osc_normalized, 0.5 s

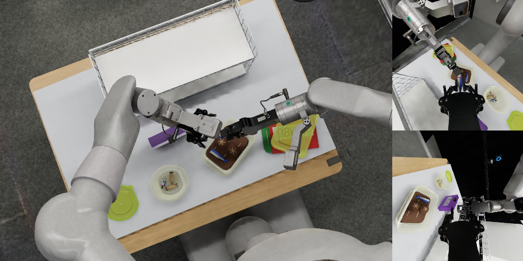R 329 -26 183, 4 94 -34, 28 31 91, 36. L 353 15 172, -46 -53 -71, -75 66 0, 14. Camera 285 88 1378, 7 -3 -100, -38 -92 0

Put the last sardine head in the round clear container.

[0.003, 0.072, -0.026, 0.000, 0.000, 0.000, 0.11, 0.000, 0.000, 0.000, 0.000, 0.000, 0.000, 1.00]
